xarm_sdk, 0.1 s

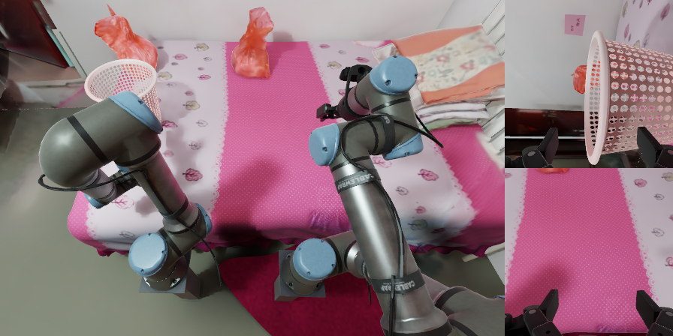R 371 -311 969, 50 1 -87, -2 -100 -2, 88. L 544 459 834, 93 35 -9, -6 -10 -99, 88. Camera -195 -45 1527, 56 -1 -83, 2 -100 3
right.set_servo_cartesian([370.5, -310.7, 968.7, -178.7, -29.8, -1.5])
right.set_gripper_position(850)
left.set_servo_cartesian([544.4, 459.1, 833.7, -95.4, -4.4, -68.8])
left.set_gripper_position(850)

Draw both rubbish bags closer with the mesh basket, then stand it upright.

left.set_servo_cartesian([541.7, 458.0, 824.0, -91.7, -1.6, -69.1])
